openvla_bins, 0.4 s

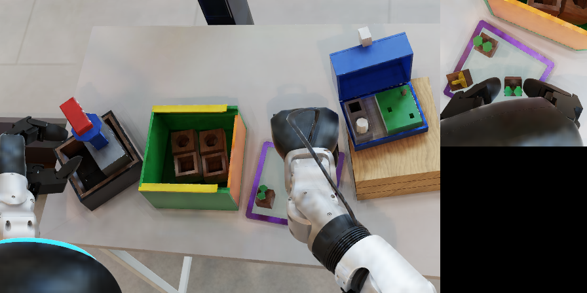R 100 23 898, -3 48 88, -26 -85 46, 29, tips -21 69 129, -21 102 123, -51 43 53. L -216 2 916, 79 -26 56, -53 -74 40, 36, tips 20 58 127, 17 96 125, 47 33 51. Camera 854, -23 -41 -88

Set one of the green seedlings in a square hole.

128 129 128 128 128 128 90 128 128 128 128 128 128 128 128 128 128 128 128 128 128 128 107 128 128 128 128 128 128 128 128 128
